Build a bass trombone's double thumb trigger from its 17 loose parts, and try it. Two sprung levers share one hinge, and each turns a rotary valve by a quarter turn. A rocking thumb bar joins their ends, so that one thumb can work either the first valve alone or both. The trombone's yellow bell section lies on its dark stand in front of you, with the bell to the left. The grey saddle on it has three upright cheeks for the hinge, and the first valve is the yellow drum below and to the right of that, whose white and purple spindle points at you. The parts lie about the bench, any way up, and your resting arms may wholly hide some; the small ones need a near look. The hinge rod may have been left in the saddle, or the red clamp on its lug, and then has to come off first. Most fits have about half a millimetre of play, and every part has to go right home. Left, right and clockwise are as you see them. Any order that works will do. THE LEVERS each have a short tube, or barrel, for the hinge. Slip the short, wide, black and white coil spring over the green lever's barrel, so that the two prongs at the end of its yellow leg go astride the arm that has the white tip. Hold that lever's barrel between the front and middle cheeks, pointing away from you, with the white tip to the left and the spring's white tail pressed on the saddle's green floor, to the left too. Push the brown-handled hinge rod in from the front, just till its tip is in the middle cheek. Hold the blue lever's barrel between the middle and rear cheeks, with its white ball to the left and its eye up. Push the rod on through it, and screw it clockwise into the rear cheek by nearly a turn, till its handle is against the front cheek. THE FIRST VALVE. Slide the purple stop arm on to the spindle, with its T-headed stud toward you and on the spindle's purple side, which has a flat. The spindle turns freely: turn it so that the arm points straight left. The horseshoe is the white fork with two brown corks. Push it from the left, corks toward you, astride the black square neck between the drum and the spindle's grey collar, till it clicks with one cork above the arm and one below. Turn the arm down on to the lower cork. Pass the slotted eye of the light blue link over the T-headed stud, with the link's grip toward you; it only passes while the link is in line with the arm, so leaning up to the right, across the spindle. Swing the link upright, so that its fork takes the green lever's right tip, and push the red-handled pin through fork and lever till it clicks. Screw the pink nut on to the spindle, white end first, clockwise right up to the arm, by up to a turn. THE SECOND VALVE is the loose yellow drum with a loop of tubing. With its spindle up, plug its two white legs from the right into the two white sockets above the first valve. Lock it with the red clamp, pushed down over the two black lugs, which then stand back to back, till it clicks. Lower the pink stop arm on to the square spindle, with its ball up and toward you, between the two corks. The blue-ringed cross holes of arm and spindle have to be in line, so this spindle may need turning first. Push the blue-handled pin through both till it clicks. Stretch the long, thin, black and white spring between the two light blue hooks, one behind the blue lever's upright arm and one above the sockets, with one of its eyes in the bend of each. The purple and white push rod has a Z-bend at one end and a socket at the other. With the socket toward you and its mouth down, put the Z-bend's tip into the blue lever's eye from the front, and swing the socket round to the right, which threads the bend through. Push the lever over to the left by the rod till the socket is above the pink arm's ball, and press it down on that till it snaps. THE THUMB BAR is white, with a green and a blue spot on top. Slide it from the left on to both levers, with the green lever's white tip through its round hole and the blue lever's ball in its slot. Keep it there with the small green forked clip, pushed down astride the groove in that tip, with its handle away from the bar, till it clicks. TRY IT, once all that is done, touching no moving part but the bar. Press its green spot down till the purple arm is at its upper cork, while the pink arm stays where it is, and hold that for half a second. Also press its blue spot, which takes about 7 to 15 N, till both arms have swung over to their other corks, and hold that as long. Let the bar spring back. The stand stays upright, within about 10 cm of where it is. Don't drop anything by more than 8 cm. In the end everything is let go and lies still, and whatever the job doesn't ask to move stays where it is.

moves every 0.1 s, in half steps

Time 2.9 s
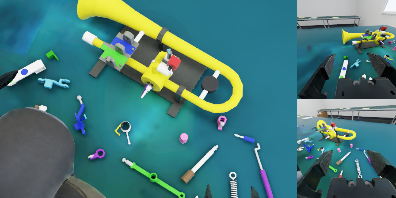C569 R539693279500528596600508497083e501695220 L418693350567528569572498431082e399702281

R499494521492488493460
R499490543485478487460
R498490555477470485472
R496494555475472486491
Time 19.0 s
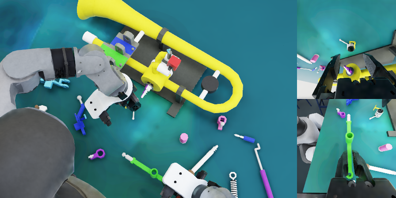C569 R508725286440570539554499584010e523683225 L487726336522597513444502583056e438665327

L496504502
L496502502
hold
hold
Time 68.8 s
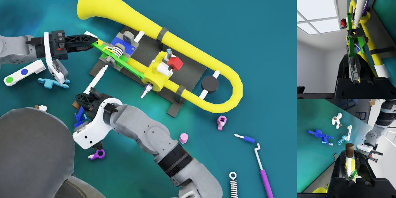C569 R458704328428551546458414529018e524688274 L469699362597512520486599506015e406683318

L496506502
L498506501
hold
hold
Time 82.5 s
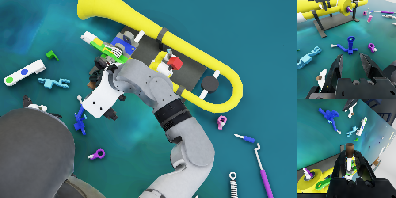C569 R467704339444578529434437540018e519673290 L449724320578554533542496409042e380675280

L500502496
hold
hold
hold
hold
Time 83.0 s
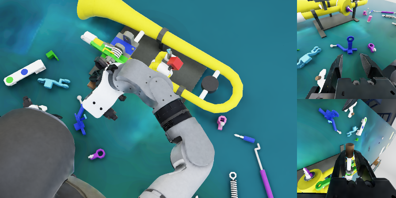C569 R467704339444578529434437540018e519673290 L449724320577554533542496409042e381676280

L514510506501500497486
L529518512500500496486
L534524514500500496492
L529530508
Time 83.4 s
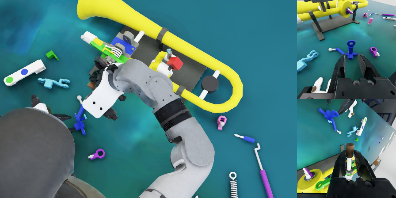C569 R467704339444578529434437540018e519673290 L454726322579551534542496409028e383682282

L523528506
L521524507
L511514504
L503508501
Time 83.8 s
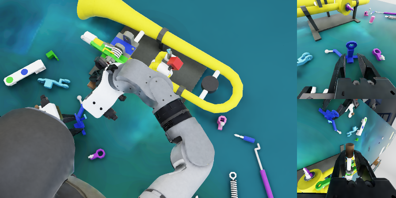C569 R467704339444578529434437540018e519673290 L457729323579551533541495409028e385686283

L498502501500502500472
L499502503500502500472
L499500503502500499487
L501500502500500500489
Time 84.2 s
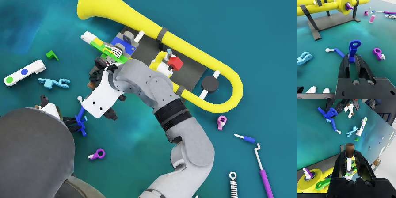C569 R467704339444578529434437540018e519673290 L457730323579552533541495409013e385686283

L501498502500500500489
L500500500500500500489
L500476500
L500454500
L503436501
L504430503
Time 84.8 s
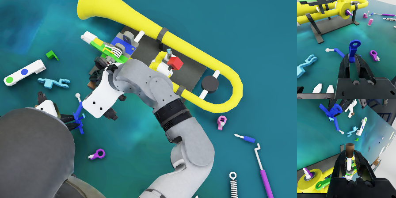C569 R467704339444578529434437540018e519673290 L457723323579553533541496409013e383682284

L504452503
L504476503
L504492503
L501496502
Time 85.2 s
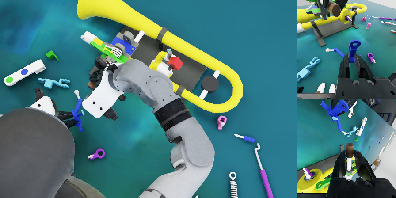C569 R467704339444578529434437540018e519673290 L457719323579552533541495409012e382679285

L501496502
L501496502
L501496502
hold
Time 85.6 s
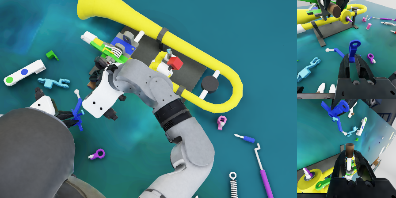C569 R467704339444578529434437540018e519673290 L457719323579552533541495409012e382679285

hold
hold
hold
R501500502500500500514
R501500502500500500512
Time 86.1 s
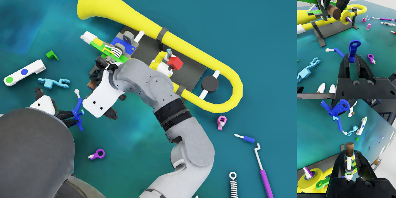C569 R468704341446578531434437542023e519673290 L457718323579552533541495409012e382679285

R500500500500500500509
R485504487499492503500
R486504489499494503500
R492504493
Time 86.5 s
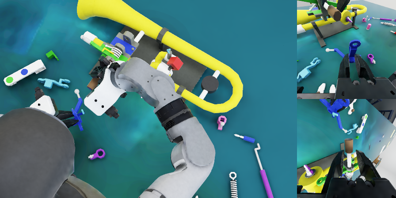C569 R468704341445578531434437541028e519673290 L457718323579552533541495409012e382679285

R496504496
R496502497
hold
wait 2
R506490495 L502488526503498510490
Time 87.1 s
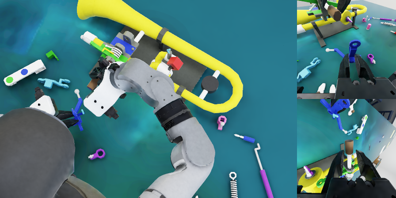C569 R468704340445578531434437541028e519673289 L457718324579552533541496409012e382679287

R513480491 L502474553504494518490
R519472488 L503466568505492524490
R534472483 L495466565505488524490
R546476477 L489464564506486521490
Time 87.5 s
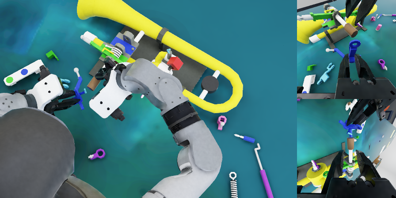C569 R473701338445578531434437542028e523671287 L458711335570559540545507411012e384676297

R552478474 L487464563507484519490
R557486471 L482458563511482513490
R565490470 L476454559513478509490
R571494467 L474448560516478505490
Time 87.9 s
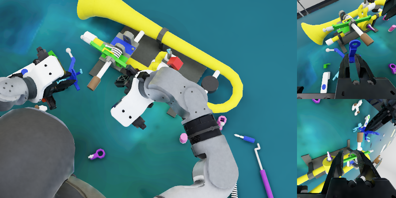C569 R484699333445578530434438542028e529670280 L456704345561561550552516416012e386672303

R546492477 L483456547513484503490
R547492478 L493456544510482497490
R559494475 L501450547509478491490
R576496469 L505442554510476488490
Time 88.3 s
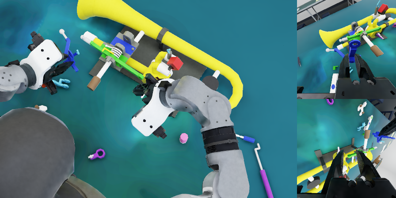C569 R495699328445578530434438542028e533669274 L456695352557556560560521423012e388670306

R550494479e509502478 L499466538503482492490
R522494491e503506492 L513466536497482486490
R507494501 L531458540496478478490
R505494502 L533462535496480479490
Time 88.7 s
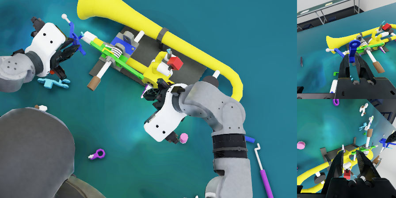C569 R499699326444578530434437541028e534669272 L460687358557549566570514430012e393672312

R505498502 L538482528488482486490
R503498501 L552488528484484486490
R503498501 L564486526483486484490e576526549
L562496525483484488490e581524542
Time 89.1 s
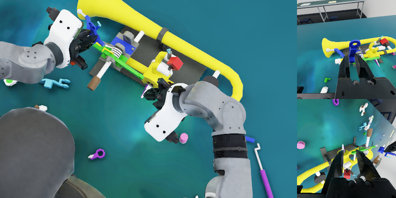C569 R499698326444577530434437541028e534669272 L471685362556549566576501435012e404675320

L564496524484484490490
L559494524487486493490
L538496519493490495490
L530500519503486505490
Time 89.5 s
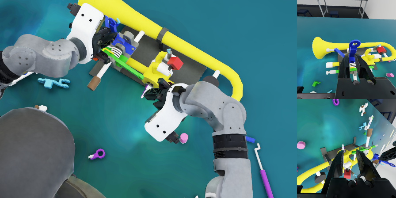C569 R499698326444577530434437541028e534669271 L480686364553553566580494441012e416678324

L530500519508484512490e561508510
L532496520512484514490e566508507
L514494520510488511490
L502494517510490506490
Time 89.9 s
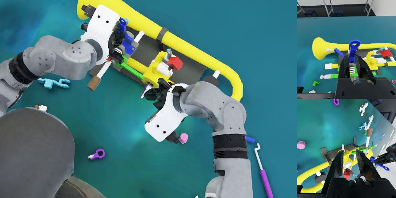C569 R499698326444577530434437541028e534669271 L484688366544554571584501446012e424680325

L503502510507496501490
L505502506
L506500504
L508496503e513512496
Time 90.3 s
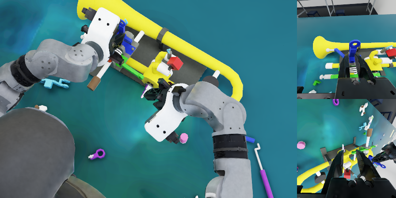C569 R499698326444577530434437541028e534669271 L484691366543554572585503448012e424681325

L508498503e515514495
L505496506
L502492508506498499490
L504488504
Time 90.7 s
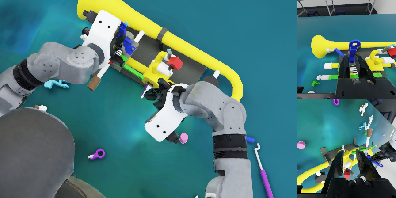C569 R499698326444577530434437541028e534669271 L484693366543554573585503448012e425684323

L506486504
L506488504
L506488504
L506486504
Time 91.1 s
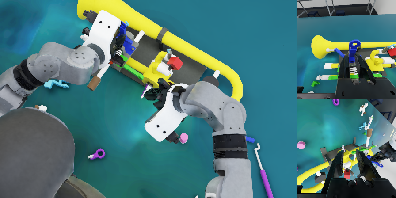C569 R499698326444577530434437541028e534669271 L484692366543553573585503448012e425684323

L505488502
L504492503
L503494501
L501496502
